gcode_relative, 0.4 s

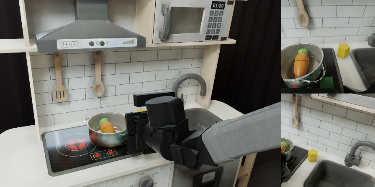R 375 87 25, 95 -9 -30, -10 -100 1, 63. Camera -114 342 402, 82 -41 -39, -43 -90 6

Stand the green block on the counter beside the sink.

G91 G1 X0.0 Y0.3 Z0.6 A0.0 B0.0 C0.0 S62.6
